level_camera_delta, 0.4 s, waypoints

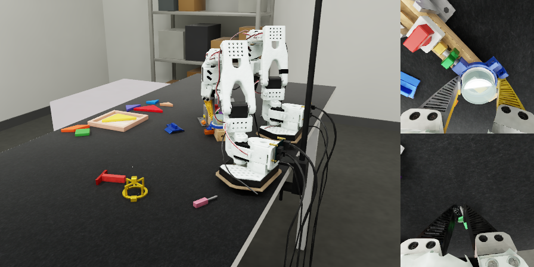R 162 266 1093, -1 100 1, 57 0 82, 0. L 48 291 898, -3 100 8, 82 7 -57, 35. Camera 340, 0 35 94, 100 0 0

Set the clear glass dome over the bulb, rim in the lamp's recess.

L499498500500500500515
